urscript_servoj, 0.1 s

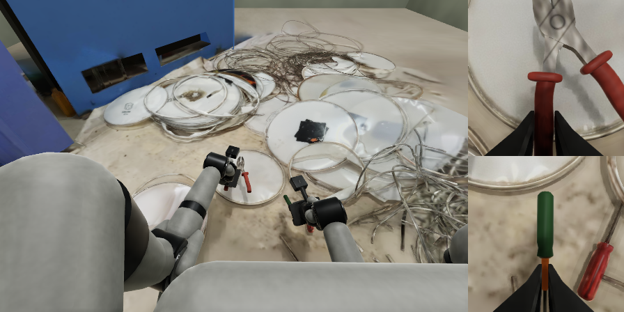R joints 28 11 -10 -129 -26 68 -27, 438 -146 101, 47 15 -87, 30 -95 0, 5. L joints -6 2 -16 -83 -3 56 -9, 581 82 94, 46 -18 -87, -36 -93 0, 17. Torso joints 14. Base. Camera 64 60 748, 70 1 -71, 1 -100 0
servoj([0.4825, 0.1981, -0.1725, -2.2569, -0.4452, 1.1816, -0.4656]) # right
rq_move(239) # right
servoj([-0.0987, 0.0345, -0.2747, -1.4440, -0.0589, 0.9796, -0.1655]) # left
rq_move(206) # left
set_torso([0.014])
set_base([0.000, 0.000, 0.0000])

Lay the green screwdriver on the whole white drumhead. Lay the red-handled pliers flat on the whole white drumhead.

rq_move(255) # right
rq_move(255) # left
set_base([0.007, -0.007, 0.0057])
